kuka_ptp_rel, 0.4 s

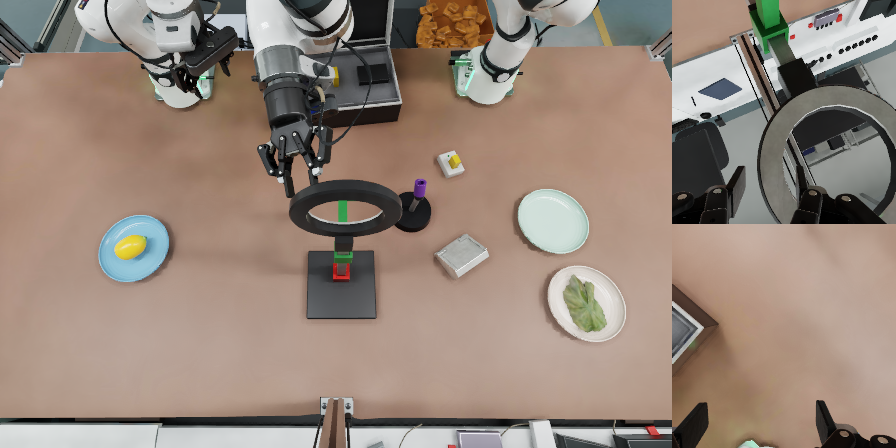R joints 60 -41 -12 -153 -9 112 6, 231 -291 292, 2 -1 -100, 76 -65 2, 89. L joints -31 37 -45 -79 100 99 102, 578 -46 431, 94 16 -30, -2 91 42, 46. Camera 820 19 943, -33 -1 -94, 0 100 -1

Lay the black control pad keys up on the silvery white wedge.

R: PTP_REL {A1 5.63, A2 4.66, A3 2.63, A4 -0.33, A5 2.19, A6 4.79, A7 -1.06}
L: PTP_REL {A1 -0.12, A2 0.36, A3 0.02, A4 0.45, A5 0.07, A6 0.19, A7 0.14}
